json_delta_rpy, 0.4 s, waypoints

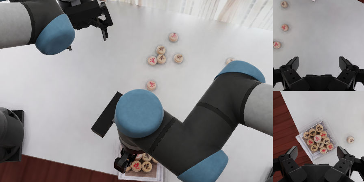R 36 9 128, 0 0 -100, 94 -35 0, 85. L 270 195 128, -29 -17 -94, -51 86 0, 84. Camera -117 -23 958, 32 7 -94, 22 -98 0

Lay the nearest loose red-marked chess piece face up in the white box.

{"done": true}
